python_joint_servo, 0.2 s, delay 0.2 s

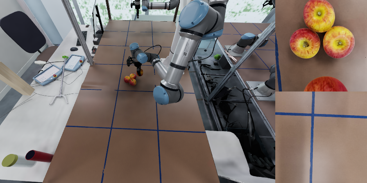R joints 90 -97 97 -91 131 -2, 430 -844 209, -3 -5 -100, 3 -100 5, 88. L joints -38 -112 -111 -81 -124 -59, 375 256 134, -17 1 -99, -2 -100 0, 71. Camera 370 1104 1006, 2 -57 -82, -100 -3 0
right.servo_j([1.570, -1.699, 1.700, -1.587, 2.289, -0.042])
right.gripper.move(0.088)
left.servo_j([-0.659, -1.947, -1.936, -1.422, -2.171, -1.026])
left.gripper.move(0.071)

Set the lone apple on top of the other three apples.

left.servo_j([-0.693, -1.971, -1.906, -1.411, -2.193, -0.991])
left.gripper.move(0.030)
